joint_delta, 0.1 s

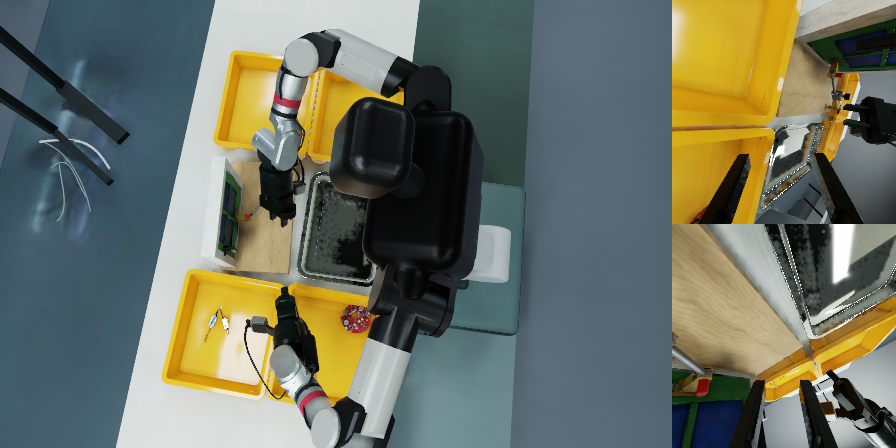R joints -105 -47 110 -93 61 -18 -103, 335 21 135, -3 57 -82, -84 43 33, 30. L joints -35 92 -61 -108 -23 -21 -68, 273 244 127, 24 -66 -71, 24 -67 71, 63. Camera 127 276 1457, 3 -20 -98, -99 -14 0

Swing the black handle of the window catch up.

R461524496543549381582499 L500500500500500500500499
